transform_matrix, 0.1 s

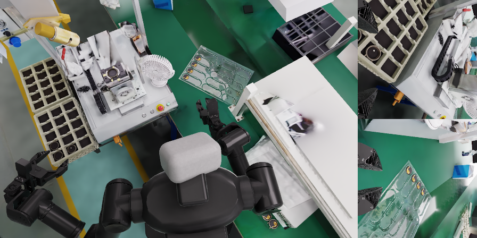R 487 -134 138, 83 9 -55, 12 -99 2, 28. L 268 556 215, 71 -40 -58, -49 -87 0, 92. Camera -22 29 1366, 33 -2 -95, -11 -99 -2
right matrix: 0.541 0.121 0.832 0.487 0.082 -0.992 0.091 -0.134 0.837 0.020 -0.547 0.138; gripper: 0.028
left matrix: 0.509 -0.487 0.710 0.268 -0.281 -0.873 -0.398 0.556 0.814 0.003 -0.581 0.215; gripper: 0.092

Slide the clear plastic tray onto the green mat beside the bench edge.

right matrix: 0.655 0.192 0.730 0.537 0.140 -0.981 0.133 -0.108 0.742 0.015 -0.670 0.122
